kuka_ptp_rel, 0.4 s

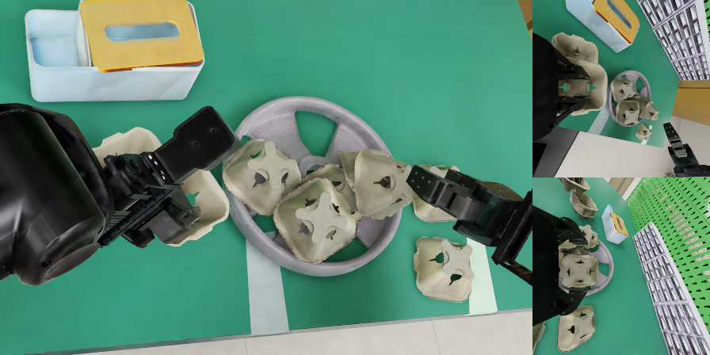R joints -15 -85 48 -112 -103 4 -7, 485 -341 167, 76 33 -56, 13 -92 -37, 85. L joints -45 39 -58 -113 61 63 2, 448 12 149, 33 -56 -76, -87 -50 0, 32. Camera 149 203 887, 39 -35 -85, -13 -93 33

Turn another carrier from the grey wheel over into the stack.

R: PTP_REL {A1 0.02, A2 -0.06, A3 0.04, A4 -0.02, A5 0.00, A6 -0.06, A7 0.01}
R: GRIP(84.6)
L: PTP_REL {A1 0.09, A2 0.06, A3 -0.01, A4 -0.15, A5 -0.40, A6 -0.07, A7 -0.32}
L: GRIP(43.6)
